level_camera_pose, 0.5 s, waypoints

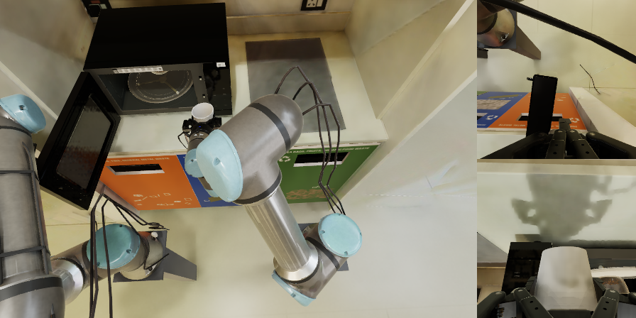R -148 804 612, -6 42 90, -100 0 -6, 76. L -597 638 335, 0 100 8, -100 0 -7, 0. Camera 921, -1 88 47, 100 2 0
R463701403494542590400500494076 L351660334500600508400500493000

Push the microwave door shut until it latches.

R509707407495542591400501494036 L391662335500600507400500493000
